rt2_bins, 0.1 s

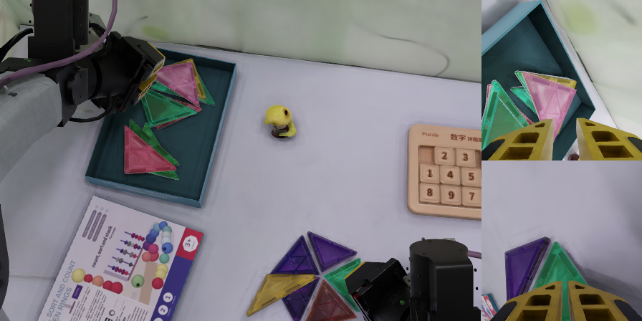R 203 -141 25, 44 37 -82, -56 -60 -58, 4. L 460 169 69, 53 -44 -72, 57 -44 69, 16. Camera 56 -2 817, 35 4 -94, 11 -99 0

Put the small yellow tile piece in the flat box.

0 128 128 128 128 128 128 244 122 125 130 128 129 118 121
